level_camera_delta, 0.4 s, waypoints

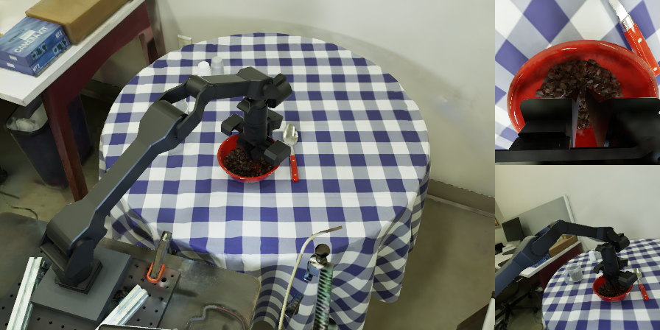R 13 878 808, -1 100 -1, 75 0 -67, 7. Camera 903, 0 74 67, 100 1 0

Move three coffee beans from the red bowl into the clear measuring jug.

R499504499500500500493
